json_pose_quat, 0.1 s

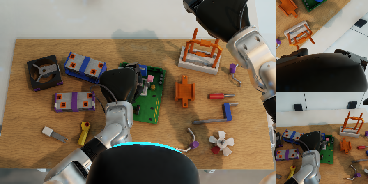R 423 -89 249, 38 25 -89, 47 78 42, 50, tips -32 53 137, -33 111 128, -56 40 57. L 358 39 41, 37 -32 -87, 93 8 37, 5, tips -2 78 128, 3 89 131, 43 42 57. Camera 0 0 859, 38 4 -92, 9 -100 -1
{"right": {"position": [0.423, -0.089, 0.249], "rotation": [0.150, 0.280, 0.931, 0.182], "gripper": 0.050, "thumb": [-0.032, 0.053, 0.137], "index": [-0.033, 0.111, 0.128], "middle": [-0.056, 0.040, 0.057]}, "left": {"position": [0.358, 0.039, 0.041], "rotation": [0.252, 0.679, 0.689, 0.020], "gripper": 0.005, "thumb": [-0.002, 0.078, 0.128], "index": [0.003, 0.089, 0.131], "middle": [0.043, 0.042, 0.057]}}

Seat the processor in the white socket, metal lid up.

{"right": {"rotation": [0.150, 0.279, 0.931, 0.182], "gripper": 0.056}, "left": {"position": [0.357, 0.034, 0.034], "rotation": [0.242, 0.677, 0.695, 0.010], "gripper": 0.003, "thumb": [-0.002, 0.077, 0.128], "index": [0.003, 0.090, 0.131]}}
